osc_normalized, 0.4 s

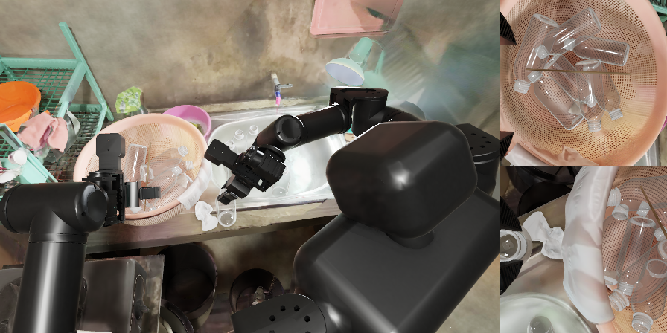R 410 61 163, 41 24 -88, 50 -86 0, 28. L 491 263 274, 46 -32 -83, -58 -82 -1, 80. Camera -4 316 972, 45 -38 -81, -63 -78 2

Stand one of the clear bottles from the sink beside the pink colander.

[0.001, -0.002, 0.045, 0.003, -0.002, 0.002, -0.06, 0.000, 0.000, 0.000, 0.000, 0.000, 0.000, -0.69]
